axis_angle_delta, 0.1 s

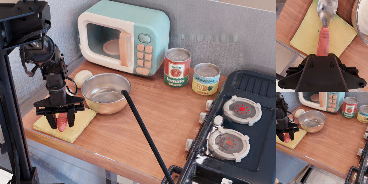R 217 128 35, 0 0 -100, 60 -80 0, 23. Camera -185 -274 548, 69 37 -62, 47 -88 0

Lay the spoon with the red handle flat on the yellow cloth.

position: -0.1 0.2 -1.2; rotation: -0.48 -0.23 0.84 1.1; gripper: 0.0
